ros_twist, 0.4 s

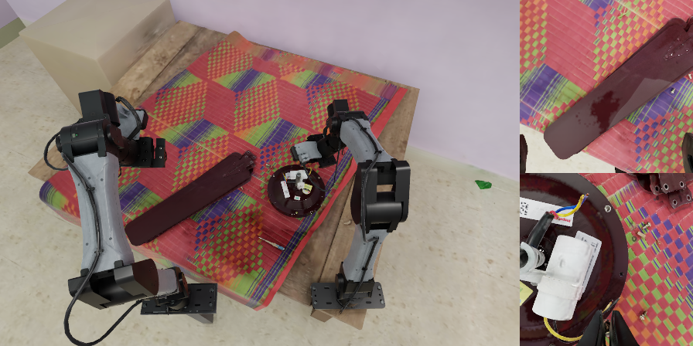R 388 -145 130, 13 48 -86, 90 31 31, 7. L 281 286 325, 48 1 -88, -1 -100 -1, 98. Camera -149 -10 923, 53 1 -85, -1 -100 -2

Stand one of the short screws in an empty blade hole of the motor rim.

right_twist: {linear: {x: -0.068, y: -0.073, z: -0.017}, angular: {x: 0.54, y: 0.30, z: -0.36}}
right_gripper: {position: 0.001}
left_twist: {linear: {x: 0.000, y: 0.000, z: 0.000}, angular: {x: 0.00, y: 0.00, z: 0.00}}
left_gripper: {position: 0.098}
